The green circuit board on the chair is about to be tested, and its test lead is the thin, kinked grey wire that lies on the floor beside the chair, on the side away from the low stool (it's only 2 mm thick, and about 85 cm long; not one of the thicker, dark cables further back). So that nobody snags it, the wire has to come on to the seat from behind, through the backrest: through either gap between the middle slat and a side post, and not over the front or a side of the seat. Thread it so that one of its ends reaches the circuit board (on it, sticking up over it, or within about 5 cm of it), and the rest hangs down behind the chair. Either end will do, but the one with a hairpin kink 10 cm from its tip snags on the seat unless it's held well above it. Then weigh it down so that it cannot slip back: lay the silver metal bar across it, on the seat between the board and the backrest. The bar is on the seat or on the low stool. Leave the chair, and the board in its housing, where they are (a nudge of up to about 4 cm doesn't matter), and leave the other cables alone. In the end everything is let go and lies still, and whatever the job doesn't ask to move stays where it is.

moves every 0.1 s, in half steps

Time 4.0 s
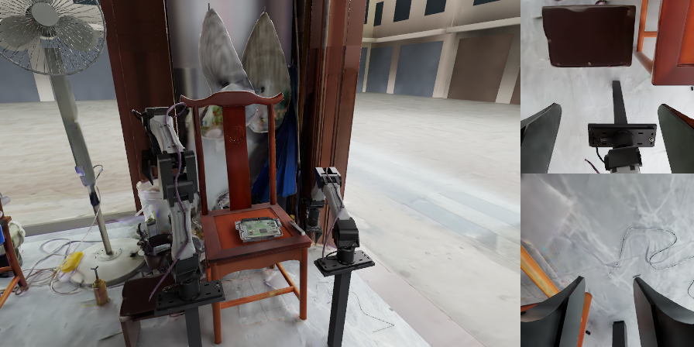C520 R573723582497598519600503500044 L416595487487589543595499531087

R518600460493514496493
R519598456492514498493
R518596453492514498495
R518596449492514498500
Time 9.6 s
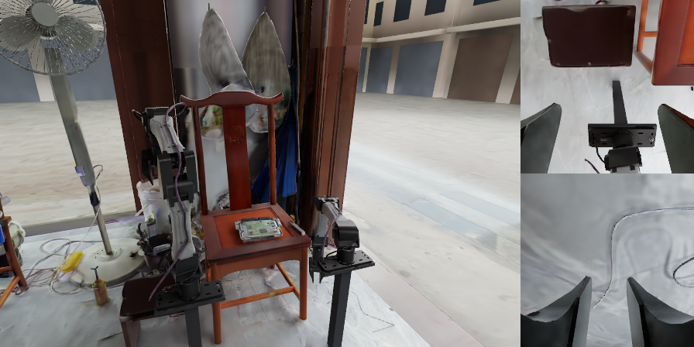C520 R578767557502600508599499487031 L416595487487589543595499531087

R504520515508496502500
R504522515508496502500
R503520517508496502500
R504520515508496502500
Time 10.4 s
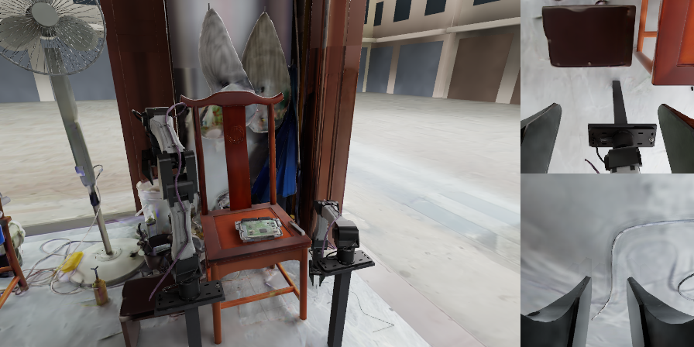C520 R578772556502600508599499487031 L416595487487589543595499531087

R504520515508496502500
R504522515508496502500
R504522515508498502500
R504520515508498502500
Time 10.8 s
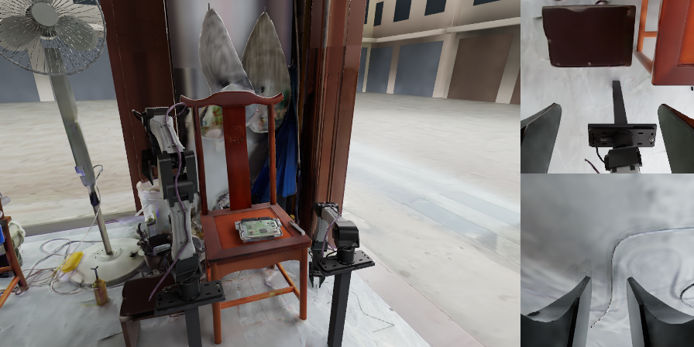C520 R578774556502600509599499487031 L416595487487589543595499531087

R504520515508498502500
R504520515508498502500
R503520517508498502500
R504522515506498501500
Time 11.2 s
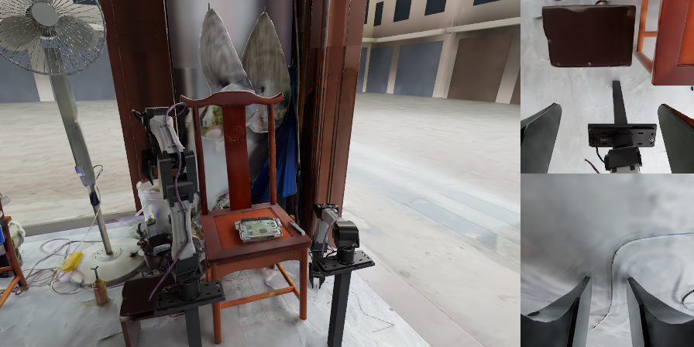C520 R578775556502600508599499487031 L416595487487589543595499531087

R500500500500500500500
R500500500500500500500
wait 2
R500504504
R501506503
R501506503503500499495
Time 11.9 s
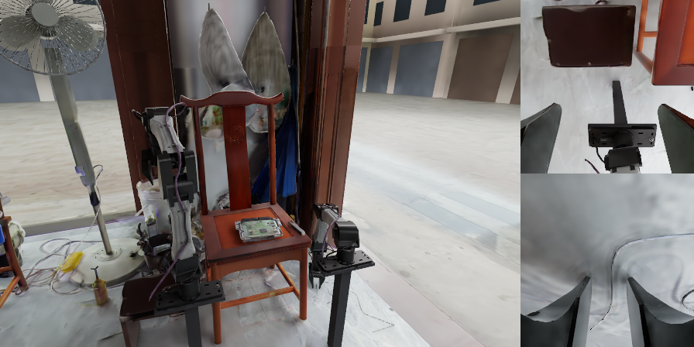C520 R578775556502600507599499487031 L416595487487589543595499531087

R500504504503500499495
R501504503503500499494
R501504503503500499494
R501504503503500499494
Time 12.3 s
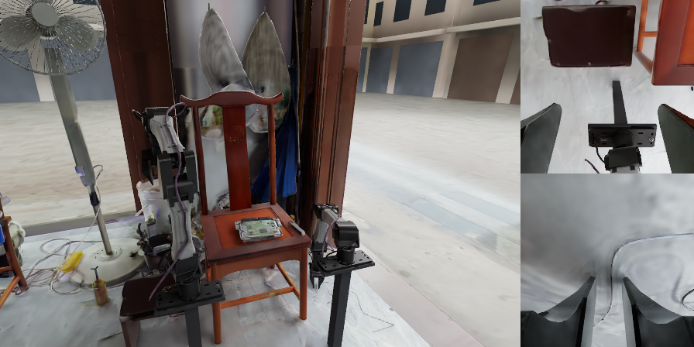C520 R578775556503600507599498487022 L416595487487589543595499531087

R501504503502500501494
R501504503502500501494
R500504504502500501494
R500504504503498499494
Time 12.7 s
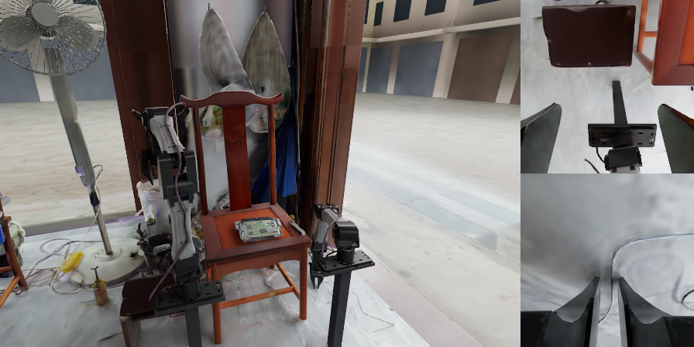C520 R578776556502600507599498487015 L416595487487589543595499531087

R501504503502498501494
R499504502502498501495
R499504502502500501495
R499504502502500501495
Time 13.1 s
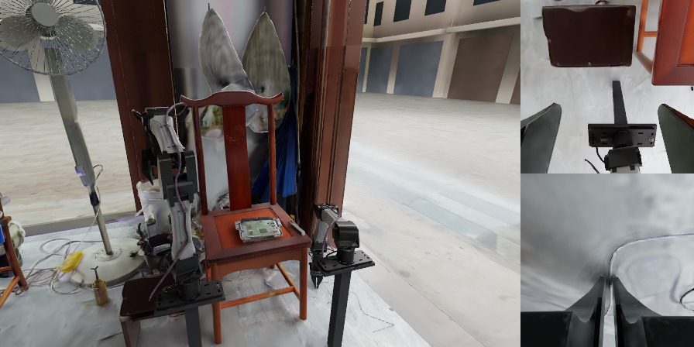C520 R579775557504600507599497487005 L416595487487589543595499531087

R498504499502500501495
R496504500
R494504499
R494504499
R494504499
R494504499
R494504499
R496504500
R496504500
R494504499
R494504499
R494504499
R496504500
R495490502
R495476502
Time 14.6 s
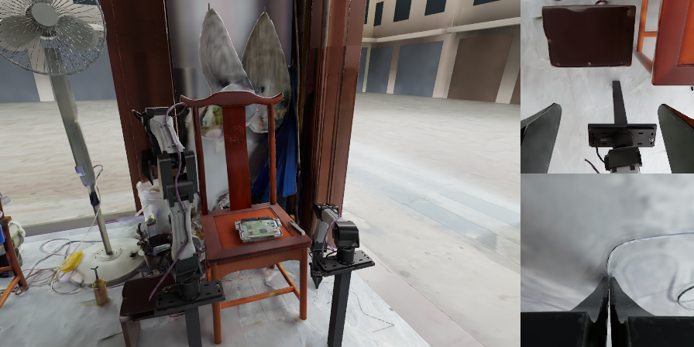C520 R579775556505600507599496487001 L416595487487589543595499531087

R495448502
R495420506
R490382538508500506500
R487350590523504507500
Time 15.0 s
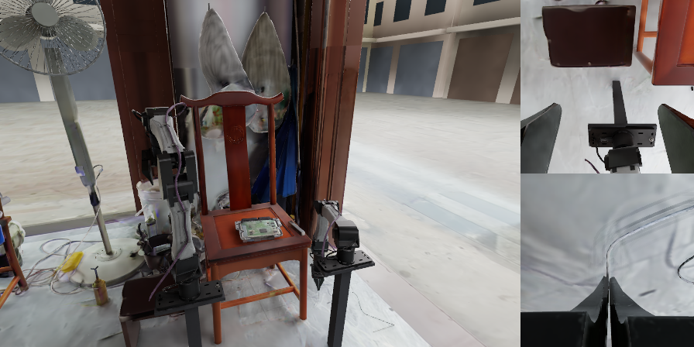C520 R580769549505600501599495487001 L416595487487589543595499531087

R487374600525502508500
R482382614532506511500
R477392607533510514500
R473384596532514516500
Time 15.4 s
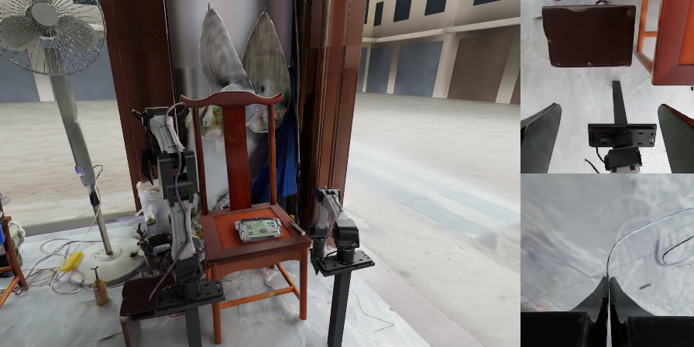C520 R578754561503599513599499484001 L416595487487589543595499531087

R471368613536514518500
R476390604532512516500
R475382606534510517500
R473376596536512518500
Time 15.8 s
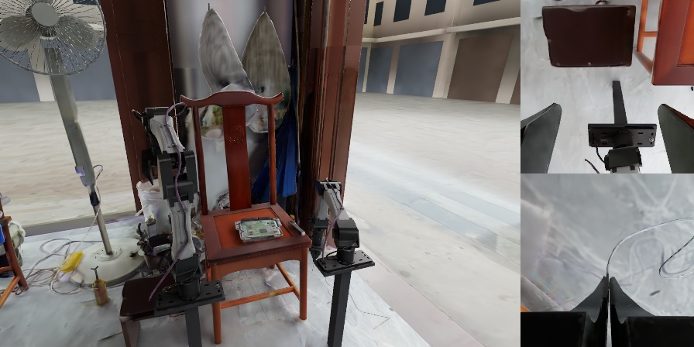C520 R576742573499597525598506479001 L416595487487589543595499531087

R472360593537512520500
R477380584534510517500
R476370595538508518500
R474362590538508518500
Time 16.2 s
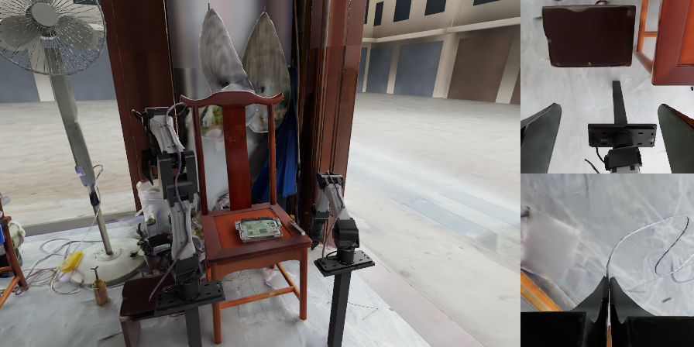C520 R574730581496593537596514476001 L416595487487589543595499531087

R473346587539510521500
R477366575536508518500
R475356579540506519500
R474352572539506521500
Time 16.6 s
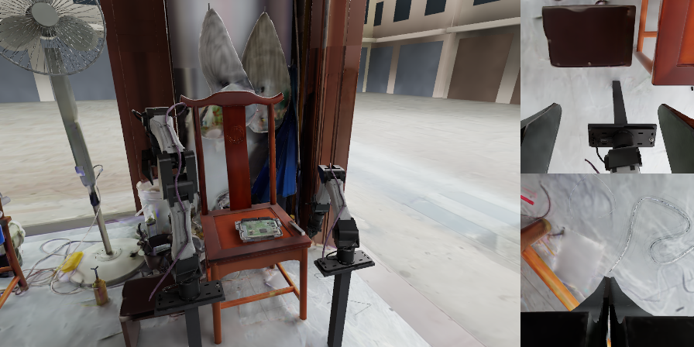C520 R572716589493588548594522474000 L416595487487589543595499531087

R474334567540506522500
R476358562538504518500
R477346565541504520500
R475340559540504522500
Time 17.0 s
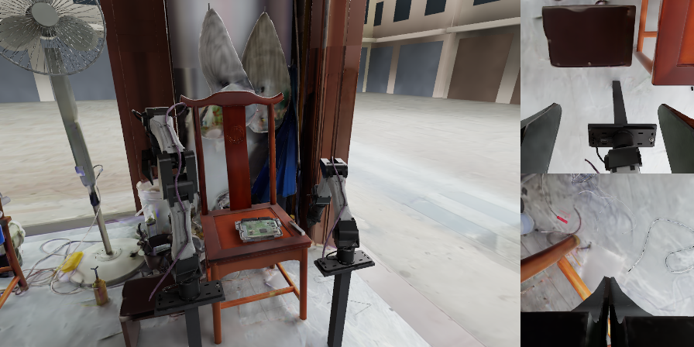C520 R570701595489581558591531474000 L416595487487589543595499531087

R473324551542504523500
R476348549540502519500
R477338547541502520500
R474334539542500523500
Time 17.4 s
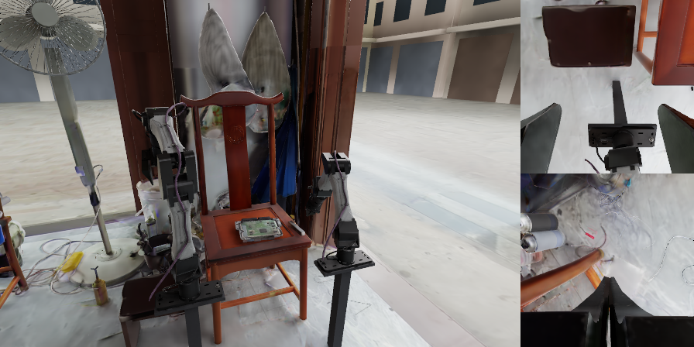C520 R568686599486572568588540476000 L416595487487589543595499531087

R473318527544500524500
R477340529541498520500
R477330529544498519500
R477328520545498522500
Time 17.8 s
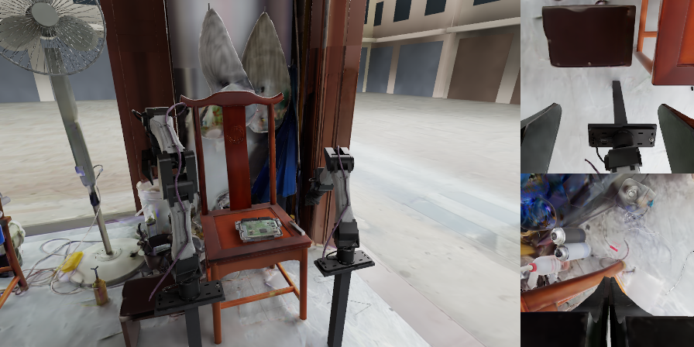C520 R566670601482562576585549480000 L416595487487589543595499531087

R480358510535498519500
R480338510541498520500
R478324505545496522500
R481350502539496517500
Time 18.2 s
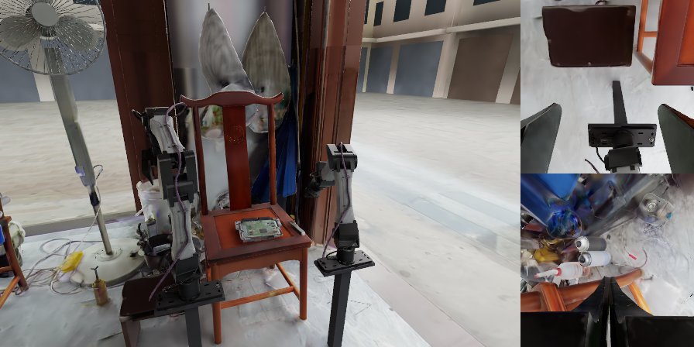C520 R564659600480555581581555483000 L416595487487589543595499531087

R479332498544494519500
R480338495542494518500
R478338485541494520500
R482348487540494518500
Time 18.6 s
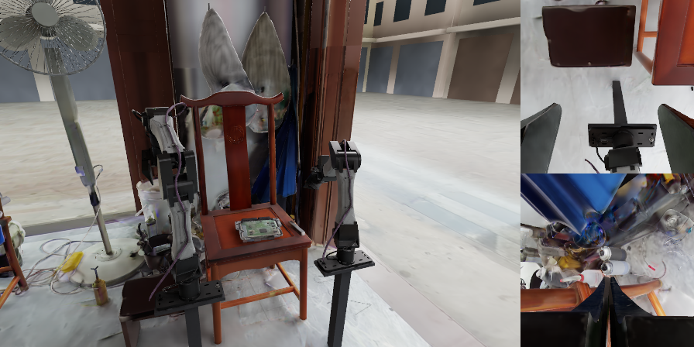C520 R562643599476543587577563490000 L416595487487589543595499531087

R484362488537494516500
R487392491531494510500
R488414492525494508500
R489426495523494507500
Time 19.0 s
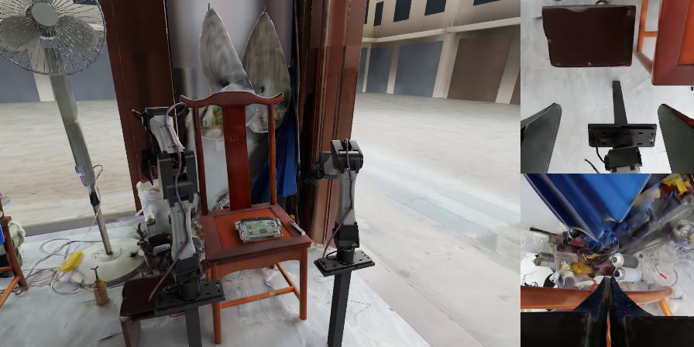C520 R562636599475537589575566494000 L416595487487589543595499531087

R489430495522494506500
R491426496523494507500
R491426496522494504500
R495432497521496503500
